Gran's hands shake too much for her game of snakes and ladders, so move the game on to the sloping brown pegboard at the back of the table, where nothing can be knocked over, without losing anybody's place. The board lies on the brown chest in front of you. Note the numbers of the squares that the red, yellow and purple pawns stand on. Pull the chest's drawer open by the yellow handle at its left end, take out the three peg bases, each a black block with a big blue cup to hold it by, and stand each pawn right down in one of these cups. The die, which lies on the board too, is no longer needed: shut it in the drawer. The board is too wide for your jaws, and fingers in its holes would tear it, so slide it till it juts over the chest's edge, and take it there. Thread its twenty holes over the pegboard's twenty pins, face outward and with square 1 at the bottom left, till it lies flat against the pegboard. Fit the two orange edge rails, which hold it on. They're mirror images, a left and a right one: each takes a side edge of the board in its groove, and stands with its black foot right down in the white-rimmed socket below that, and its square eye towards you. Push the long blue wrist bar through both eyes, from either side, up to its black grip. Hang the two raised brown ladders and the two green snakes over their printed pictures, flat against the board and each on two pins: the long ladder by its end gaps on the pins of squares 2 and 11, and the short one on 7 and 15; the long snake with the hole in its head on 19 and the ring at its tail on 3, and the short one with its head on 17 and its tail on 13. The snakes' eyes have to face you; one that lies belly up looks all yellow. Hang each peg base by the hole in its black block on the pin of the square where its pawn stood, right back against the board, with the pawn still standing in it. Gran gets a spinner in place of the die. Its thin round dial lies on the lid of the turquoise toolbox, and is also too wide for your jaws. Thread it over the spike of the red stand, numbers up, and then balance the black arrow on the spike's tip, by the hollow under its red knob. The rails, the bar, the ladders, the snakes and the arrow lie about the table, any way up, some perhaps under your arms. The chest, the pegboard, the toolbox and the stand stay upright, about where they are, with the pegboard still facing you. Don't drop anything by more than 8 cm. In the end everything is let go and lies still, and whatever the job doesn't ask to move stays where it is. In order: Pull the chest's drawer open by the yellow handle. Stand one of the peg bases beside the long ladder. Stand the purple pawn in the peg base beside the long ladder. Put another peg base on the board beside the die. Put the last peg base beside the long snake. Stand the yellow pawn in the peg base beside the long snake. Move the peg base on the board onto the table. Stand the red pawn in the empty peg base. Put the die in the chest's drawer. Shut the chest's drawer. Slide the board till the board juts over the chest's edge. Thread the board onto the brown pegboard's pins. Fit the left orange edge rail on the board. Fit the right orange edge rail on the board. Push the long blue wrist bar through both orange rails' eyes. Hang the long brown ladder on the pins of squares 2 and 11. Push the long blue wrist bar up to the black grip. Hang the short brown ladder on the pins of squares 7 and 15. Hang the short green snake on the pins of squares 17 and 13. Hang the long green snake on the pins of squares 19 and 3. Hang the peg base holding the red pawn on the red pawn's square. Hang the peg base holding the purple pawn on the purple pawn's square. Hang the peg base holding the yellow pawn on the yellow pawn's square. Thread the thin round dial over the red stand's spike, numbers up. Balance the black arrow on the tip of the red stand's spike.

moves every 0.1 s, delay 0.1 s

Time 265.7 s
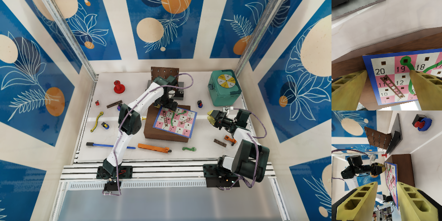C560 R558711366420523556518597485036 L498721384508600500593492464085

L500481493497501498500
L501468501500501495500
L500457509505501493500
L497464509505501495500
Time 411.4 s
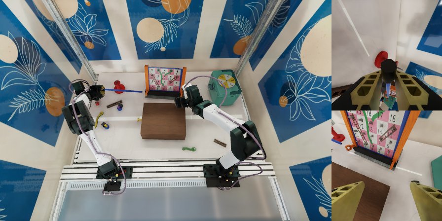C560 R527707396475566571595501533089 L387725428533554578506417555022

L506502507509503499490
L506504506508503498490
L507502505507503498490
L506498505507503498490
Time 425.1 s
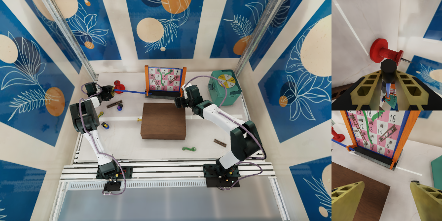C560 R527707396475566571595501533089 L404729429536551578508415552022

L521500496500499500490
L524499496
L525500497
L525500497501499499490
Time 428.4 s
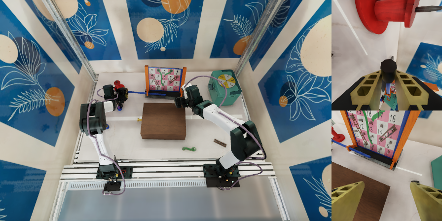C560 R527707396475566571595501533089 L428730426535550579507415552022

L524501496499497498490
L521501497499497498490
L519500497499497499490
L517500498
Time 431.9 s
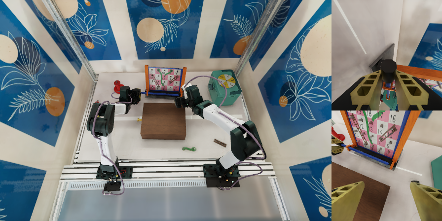C560 R527707396475566571595501533089 L451729423534550580505414551022

hold
hold
hold
hold
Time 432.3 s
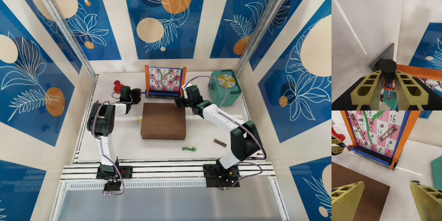C560 R527707396475566571595501533089 L452729423534550580505414551022

L502500500
L505500500
L507500500
L509500500
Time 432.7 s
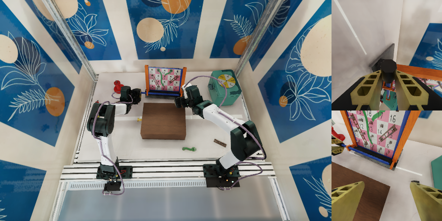C560 R527707396475566571595501533089 L452729423533550580505414552022

L510500500
L510500500
L510500500
L511500500
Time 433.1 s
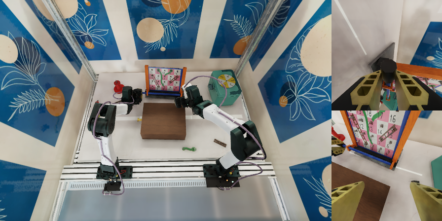C560 R527707396475566571595501533089 L454729423532551580505415552022

L512500500
L513500500
L512500500
L511500500
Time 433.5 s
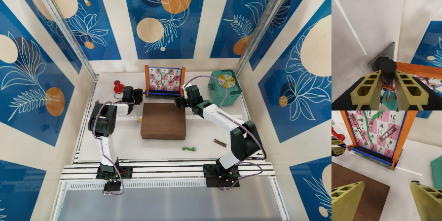C560 R527707396475566571595501533089 L454729423531551580505415552022

L511500500
L511500500
L510500500
L509500501
L508500501
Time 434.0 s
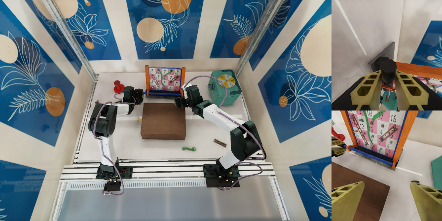C560 R527707396475566571595501533089 L455729423531551580505415552022

L507500501500503499490
L507500501500503499490
L506500501500503499490
L506500501501503499490
L507500501501503499490
L507500501500503499490
L506500501500503499490
L506500501500503499490
L507500501500503499490
L507500501500503499490
L505500501501503499490
L504500501501503499490
L503500500501503499490
L501500500500503499490
L500500500501503499490
L499500500501503499490
L499500500500503499490
L499500500500503499490
L499500500500503499490
L499500500500503499490
L499500500500503499490
L499500500500503499490
L499500500501503499490
hold
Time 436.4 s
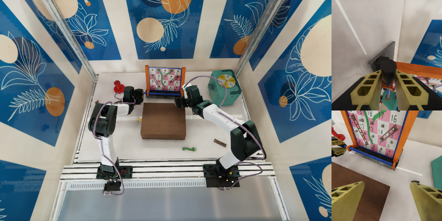C560 R527707396475566571595501533089 L456729423532551580505415553022

L498500501
L498500501
L497500502
L497500502
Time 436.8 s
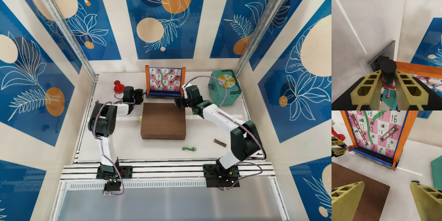C560 R527707396475566571595501533089 L456729422534551579505415553022

L498500502
L498500502
L498500502
L498501502
L498501502
L498501501
L498500502
L498500502
L498500502
L498501501
L498500502
L498501501
L496501502501498501490
L493501503501497502490
L495501503501497501490
L498501502
L499501502
L501501501
L503500501501498500490
L505500500
L507500500
L508500499
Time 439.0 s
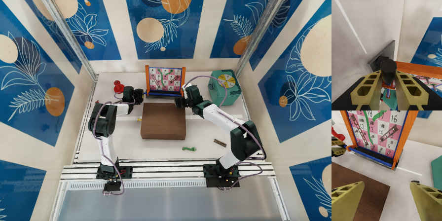C560 R527707396475566571595501533089 L456729422534551579505415552022

L510500499
L510500499
L509500499
L507500499
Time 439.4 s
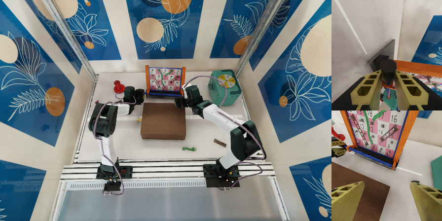C560 R527707396475566571595501533089 L457729422533551579506415552022

L506500499
L505500499
L505500499
L504500500
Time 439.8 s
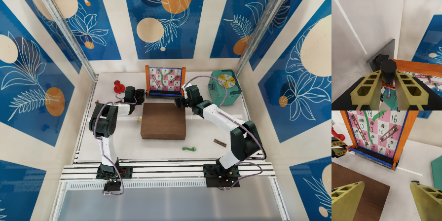C560 R527707396475566571595501533089 L458729422533551580506415552022

L503500500
L503500500
L503500500
L503500500
L503500500
L502500500
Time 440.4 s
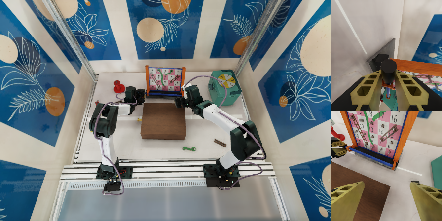C560 R527707396475566571595501533089 L458729422533551580506415552022

hold
hold
hold
hold
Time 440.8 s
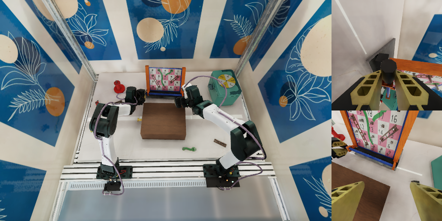C560 R527707396475566571595501533089 L459729422532551580505415552022

hold
hold
hold
L501500500
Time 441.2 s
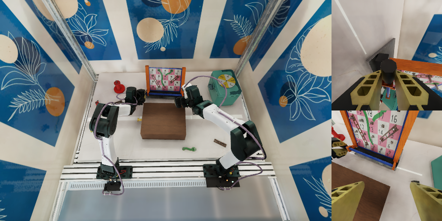C560 R527707396475566571595501533089 L459729422533550580505415552022

L503500500
L505500500
L506500500
L507501499
L507501499
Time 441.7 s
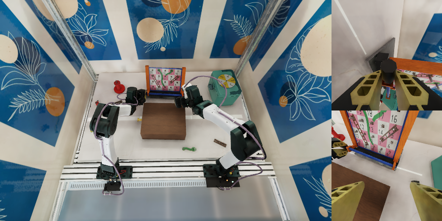C560 R527707396475566571595501533089 L460729422532550580505415552022

L506501500
L506501500
L505501500
L505501500
L505501500
L505501500
L505501500
L505501500
L505501500
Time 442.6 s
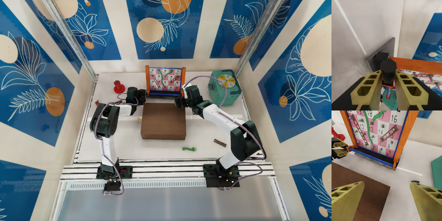C560 R527707396475566571595501533089 L461729422532550580505414551022

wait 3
L502501500
L503501500
L504501500
L504501499
L504501499
L504501499
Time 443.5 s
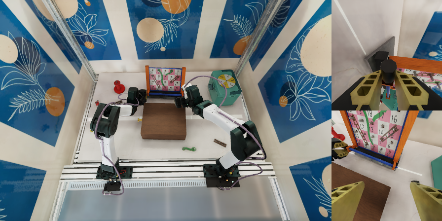C560 R527707396475566571595501533089 L461729422532550581505414551022

L504501499
L503501499
L503501499
L503501500
L502501500
L502501500
L502501500
L502501500
L502501500
L502501500
L502501500
hold
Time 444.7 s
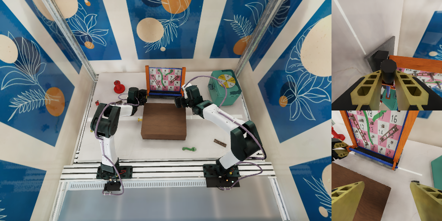C560 R527707396475566571595501533089 L462729422532550581505414551022

hold
hold
hold
R515501503500502497491 L500501500499500500527
R530501507499504494491 L501501500499500500527
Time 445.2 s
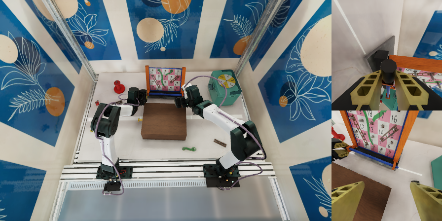C560 R527707396475566571595501532087 L462729422532550581504414551024

R543501509498505492495 L500501500499500500521
R535501505498503493500 L497505498
R533501497497500491492 L489506499497498502500
R535500492496497489492 L485507501497497501500
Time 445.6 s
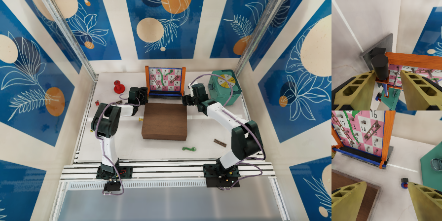C560 R538708399483568571597497526079 L464728422534548581504413549047

R542501489495497487500 L481506502497496501500
R534502490495497489500 L480506502497496501500
R531508483493495488492 L475507503497494501500
R532512478491493487492 L470507504497493502500
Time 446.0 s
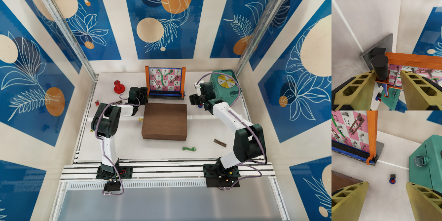C560 R550707399491571570596488525071 L464728422534548581504413549047

R539513473489493485495 L464506506497492502500
R531513476490494488500 L466507505497493502500
R527515472488492488493 L460504508497491502500
R526519467487490488493 L453502512497489503500
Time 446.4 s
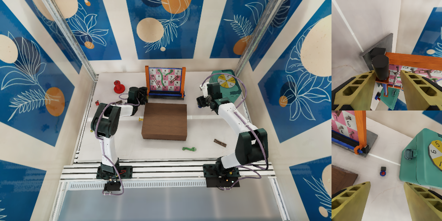C560 R561708395497575566594479528063 L464728422535547581502413549047

R532520462485490487500 L447501515497487503500
R531520459484489487493 L443493521496486504500
R527520458484488488493 L440485526495485504500
R525522456483487489500 L434476532495483505500
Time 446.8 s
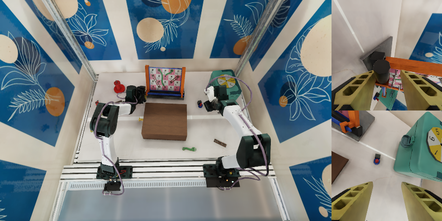C560 R571710387503581559589471536053 L460727424535549580501415552047

R516519464485489492500 L438476527498483505500
R507514474489492496500 L446477521501485505500
R506515471488491496493 L443475519499485505500
R512517463486490495493 L437471520496483505500
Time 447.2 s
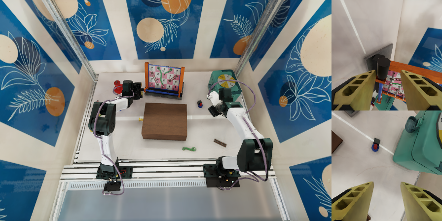C560 R577713381505586552584468544052 L453725429530554579498418557048

R517520455483489494500 L428465523494481506500
R511517463486490495495 L434472518496483506495
R508518460484488496495 L434490503487483506495
R508521454482486496500 L435518484475483506500
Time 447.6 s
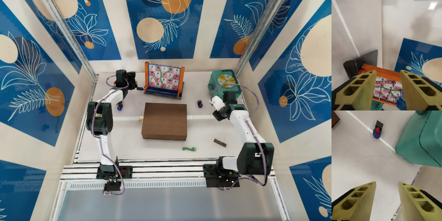C560 R582716373507589545579468552043 L445709439525548584493414551046

R510521451482487497500 L435524479471483505500
R508523446480485497500 L431526475470482506500
R502518459484488499500 L441535473472484506500
R501519455483487500500 L442541468469484505500
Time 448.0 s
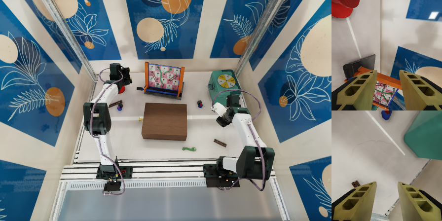C560 R586719364508593535572470562040 L436702441519554582489418556043

R499516465486490501500 L451545469472486505500
R500516463486490501500 L449541469473486505500
R498519456483488502500 L443539464471485505500
R499523447480486502500 L437537460468483505500
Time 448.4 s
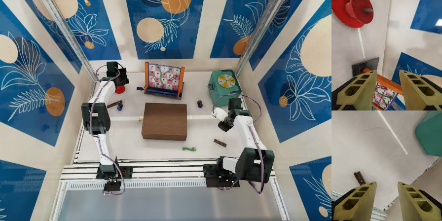C560 R588723357508596527565474571040 L430703439514564576485426566043

R497519454483488503500 L443536462471485505500
R495516460484490503500 L449538460472486505500
R494516461485490504500 L449543452467486504500
R493515465486492504500 L454542456470488504500
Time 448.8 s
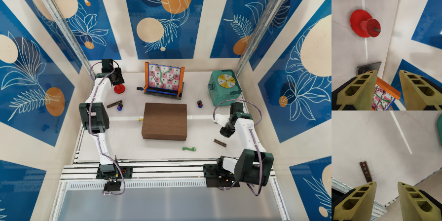C560 R589726349507598519560481578040 L423702436510571570480432571043

R493518459484491505500 L446541450467485504500
R492514467487492505500 L452539452470487504500
R492520463486493505500 L450540446467486504500
R491516468488494505500 L457538449470488504500
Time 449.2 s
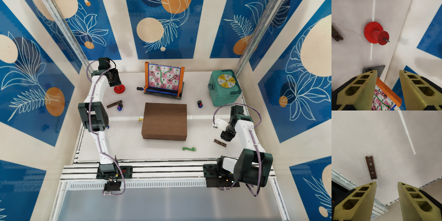C560 R590730343505599511554488583040 L417705432506580560475443578043

R491520465487494506500 L453541443466487503500
R492514472489495505500 L457538447470488503500
R492511476491496505500 L454542441466487503500
R492506482493497504500 L460538444469489503500
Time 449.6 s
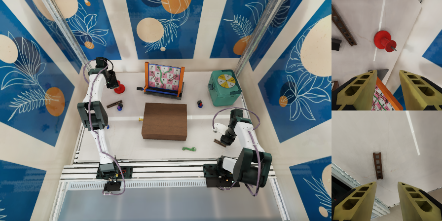C560 R589734338504600505551493586040 L412708428504586551470453583043

R492505483493498504500 L458541439466488503500
R493505483493498504500 L463536443469490503500
R493505483493498504500 L461543438466489502500
R492505483493499504500 L465538443469491503500
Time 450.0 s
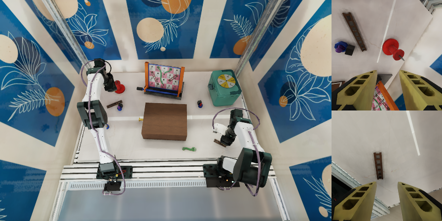C560 R589735338504600505551494586040 L408713423503592540466464587043

R493505483493499504500 L464542439467490502500
R493505483493499504500 L467534444471492503500
R493505483493499504500 L468529446473492503500
R493505483493499504500 L469532446472492503500
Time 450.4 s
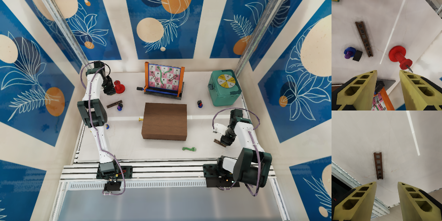C560 R589735338504600505550494586040 L405719419503595530462473589043

R492505483493499504500 L470535446471492502500
R493505484493499504500 L470538446471493502500
R494503486494499503500 L471533446472493502500
R495502489495499503500 L473528447474494503500
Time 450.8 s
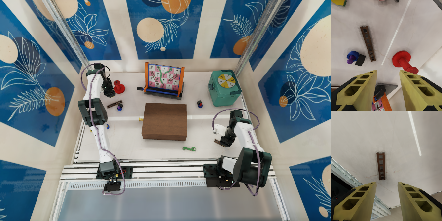C560 R588735336502600503550496586040 L403725418503597524460480589043

R496502489495499502500 L474525449476494503500
R496502489496499502500 L474525450476495503500
R496502489495499502500 L474527450476495502500
R496502489496499502500 L474530449475495502500
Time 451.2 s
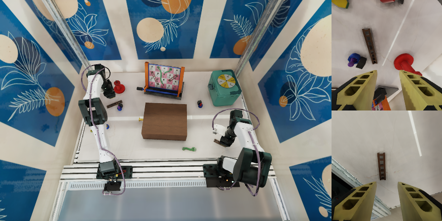C560 R588735336502600503550496586040 L403727417503598521460482590043

R497502490496499502500 L474529449475495502500
R497502490496500502500 L475527449476495502500
R496502490496500502500 L476523450477495502500
R496501490496499502500 L476520450477495503500
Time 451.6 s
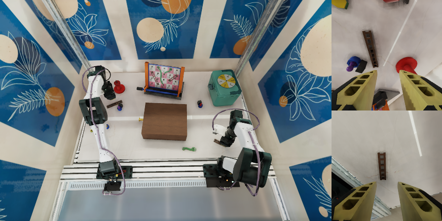C560 R588736336502600503550497587040 L402730416504598519459485590043

R496502490496499502500 L476519450477495503500
R496501490496499502500 L476519450477495503500
R496501490496500502500 L476519451478495503500
R496501490496500502500 L476518451478495503500
R496501490496500502500 L476518451478495503500
R496501490496500502500 L476518451478495503500
R496501490496500502500 L476518451478496503500
R497501492496500501500 L476518451478496503500
R498501494 L480517452478496502500
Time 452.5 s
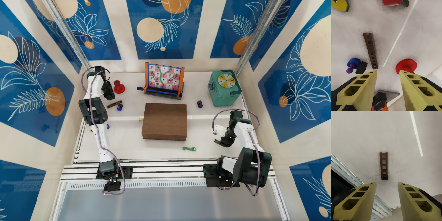C560 R588736335501600501550499587040 L400731416503598518458485589043

R499501497 L486516453479497501500
R499501498 L490516454479498501500
R499501498 L490515455479498501500
R499501498 L490515455479498501500
L490515455480498501500
L490514456480498501500
L490514456480498501500
L490514456480498501500
L490514456480498501500
L490514456480498501500
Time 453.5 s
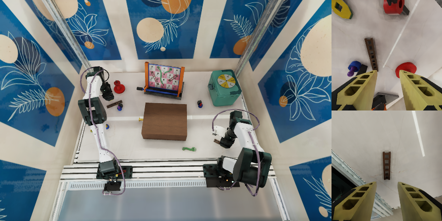C560 R587736333500600499550500587040 L399732415501599516457486589043

L491514458481498500500
L495512462483499499500
L500508470486500498500
L504504475488501498500
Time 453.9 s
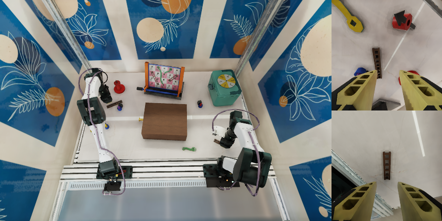C560 R587736333500600499550500587040 L395734410499600509454491589043

L505503477489501498500
L505502478490501498500
L505501479491501498500
L505501480491501498500
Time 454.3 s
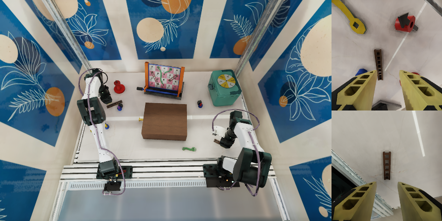C560 R587736333500600499550500587040 L395735409499600507454493589043

L505501480491501498500
L505500480491501498500
L505500480491501498500
L505500480491501498500
L505500480491501498500
L505500480491501498500
L505500481492501498500
L504500484493501498500
L503500488495501499500
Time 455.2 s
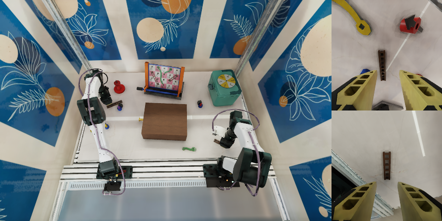C560 R587736333500600499550500586040 L395735407500600504454497589043

L503500490496501499500
L502500491496501499500
L502500491496501499500
L503499490495501499500
